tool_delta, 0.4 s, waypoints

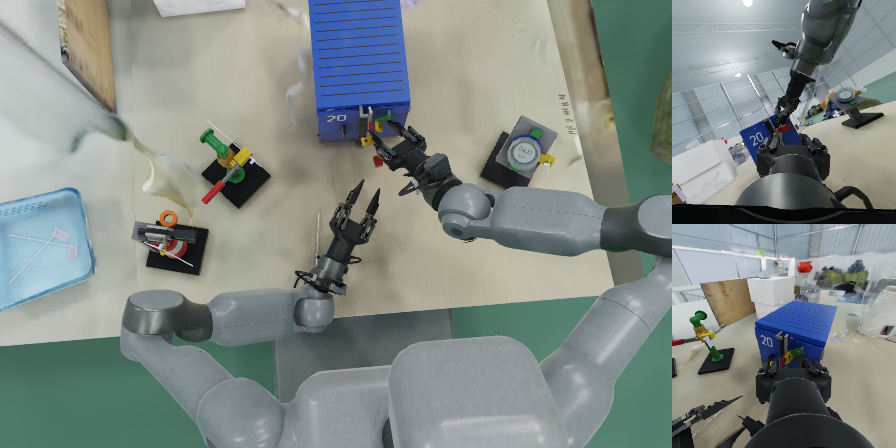R 91 1328 485, -49 50 71, 82 0 57, 44. L 68 1363 359, 43 -14 89, 81 49 -31, 44. Camera 1492, 0 98 20, 100 0 0

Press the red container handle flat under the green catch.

R504493503500501500501 L502499524500500500501
